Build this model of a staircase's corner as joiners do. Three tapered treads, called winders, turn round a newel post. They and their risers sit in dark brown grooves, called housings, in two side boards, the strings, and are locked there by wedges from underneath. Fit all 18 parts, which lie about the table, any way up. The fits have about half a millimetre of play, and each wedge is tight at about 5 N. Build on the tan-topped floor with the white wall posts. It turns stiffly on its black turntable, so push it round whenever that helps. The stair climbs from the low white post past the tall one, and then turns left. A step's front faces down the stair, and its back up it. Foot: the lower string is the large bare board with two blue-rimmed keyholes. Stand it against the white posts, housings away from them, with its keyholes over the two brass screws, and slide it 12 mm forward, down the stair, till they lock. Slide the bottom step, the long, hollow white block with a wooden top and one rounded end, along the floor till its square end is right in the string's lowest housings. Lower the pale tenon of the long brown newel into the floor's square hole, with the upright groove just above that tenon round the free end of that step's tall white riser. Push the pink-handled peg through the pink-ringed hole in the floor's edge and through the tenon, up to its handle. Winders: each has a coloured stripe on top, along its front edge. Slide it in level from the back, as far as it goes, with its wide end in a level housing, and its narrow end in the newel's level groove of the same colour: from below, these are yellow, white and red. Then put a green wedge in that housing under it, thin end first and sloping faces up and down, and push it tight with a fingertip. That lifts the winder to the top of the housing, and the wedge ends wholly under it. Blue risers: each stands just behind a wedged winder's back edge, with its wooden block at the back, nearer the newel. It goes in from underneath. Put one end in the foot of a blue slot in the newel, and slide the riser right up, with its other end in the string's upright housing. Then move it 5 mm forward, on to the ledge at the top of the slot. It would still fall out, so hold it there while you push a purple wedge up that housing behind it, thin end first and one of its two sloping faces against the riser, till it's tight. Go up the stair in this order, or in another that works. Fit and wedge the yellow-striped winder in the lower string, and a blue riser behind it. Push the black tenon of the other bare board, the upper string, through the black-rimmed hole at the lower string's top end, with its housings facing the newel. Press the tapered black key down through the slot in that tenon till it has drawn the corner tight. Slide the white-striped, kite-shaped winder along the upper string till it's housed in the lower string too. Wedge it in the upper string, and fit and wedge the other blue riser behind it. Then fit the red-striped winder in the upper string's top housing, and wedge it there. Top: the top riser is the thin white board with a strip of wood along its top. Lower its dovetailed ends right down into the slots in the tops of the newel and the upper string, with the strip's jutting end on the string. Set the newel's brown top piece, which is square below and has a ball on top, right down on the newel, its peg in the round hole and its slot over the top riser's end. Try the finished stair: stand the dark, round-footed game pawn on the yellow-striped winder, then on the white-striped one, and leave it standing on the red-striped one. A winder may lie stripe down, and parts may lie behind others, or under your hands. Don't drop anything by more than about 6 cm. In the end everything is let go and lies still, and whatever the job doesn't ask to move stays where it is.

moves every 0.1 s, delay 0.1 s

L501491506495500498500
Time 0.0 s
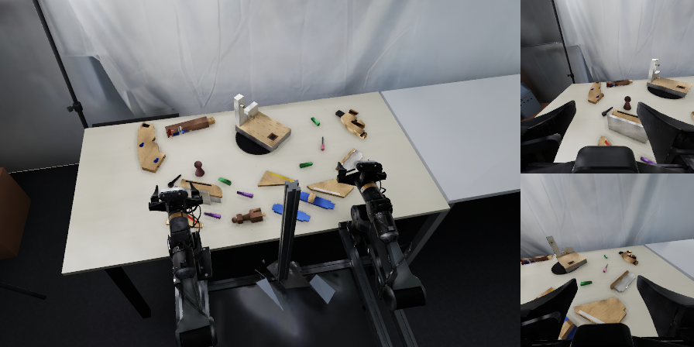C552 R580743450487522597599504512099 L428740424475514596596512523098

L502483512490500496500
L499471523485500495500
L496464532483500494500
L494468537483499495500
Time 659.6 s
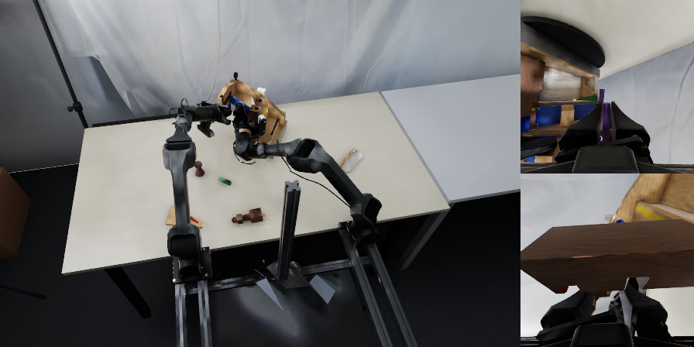C552 R479741519488500599499600500036 L468759533564546561431500572011

L502490499
L502490499
L502493499501500500490
L501496499
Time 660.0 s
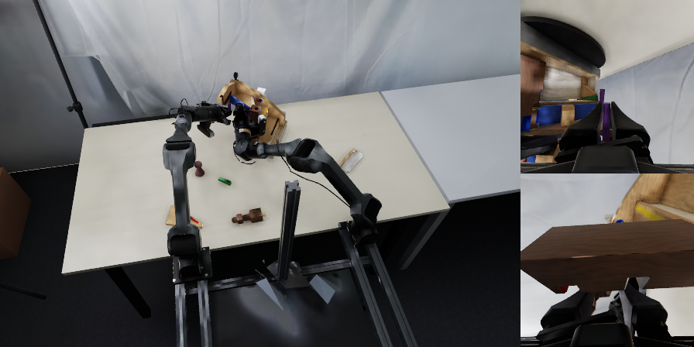C552 R479741519488500599499600500036 L468759533565545561431500573011

L500499500500500500490
L498501500
L498504500499499500490
L498507500
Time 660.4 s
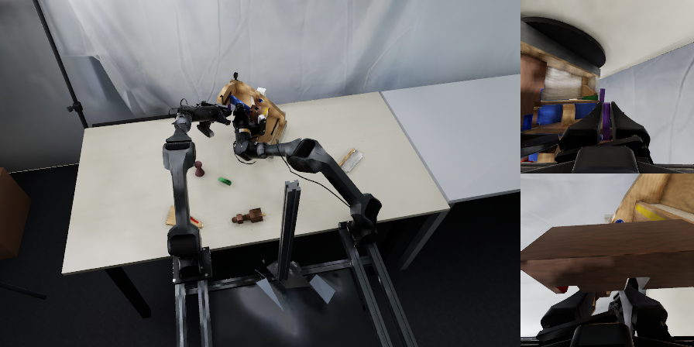C552 R479741520488501599499600499036 L467759533565545561431500573011

L498510500498499501490
L497512500497499501490
L497515500497499501490
L497517500497499502490
L497520500496499502490
L500500500500500500490
L500500500
L500502500
L499503500
L499503500
R501499500 L499503500
R502498502 L499503500
R504498503500502501490 L499503500
R506498504 L499503500
R507498505500504501490 L499503500
R509498506501504501490 L500502500
R511497507501505501490 L500502500
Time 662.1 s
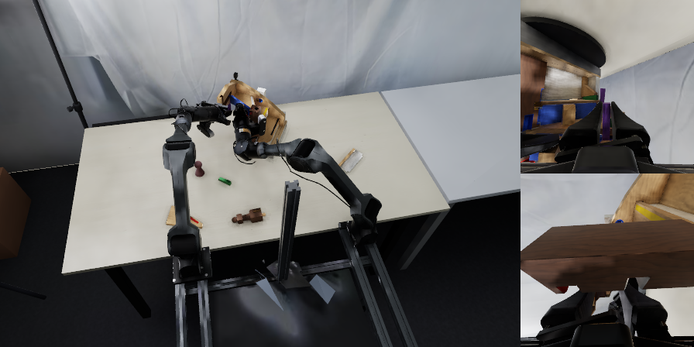C552 R479741520488501599499600499036 L468759533565545561432500573011

R513498508501506501490 L500502500
R514497509501506501490 L499502500
R516497509501507501490 L499502500
R515497509501506501490 L499502500
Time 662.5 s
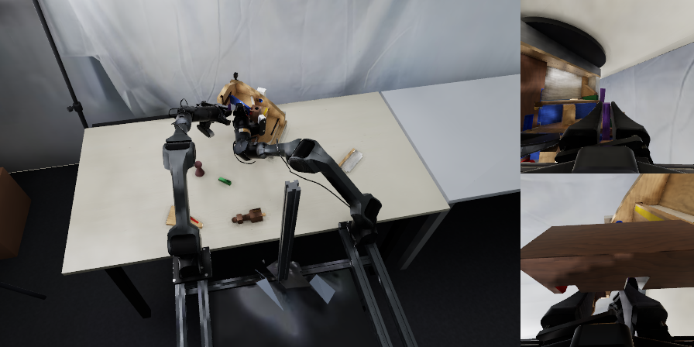C552 R479741520489501599500600499036 L468759533565545561432500573011

R515497509501506502490 L500502500
R514497508502506502490 L500502500
R513497507501505502490 L499502500
R511497506501504501490 L499502500
R508498505501504501490 L499502500
R506498503501503501490 L499502500
R506498503501503501490 L499502500
R507498504501503501490 L499502500
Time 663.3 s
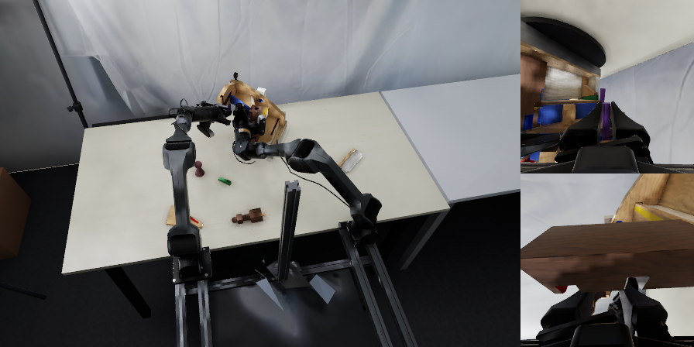C552 R479741520490501599500600499036 L468759533565545561432500573011

R507498504501503501490 L500502500
R507498504501503501490
R507498504501503501490 L500502500
R507498504501503501490
R507498503501503501490 L499502500
R506498503 L499502500
R506498503
R506498503
R506498503
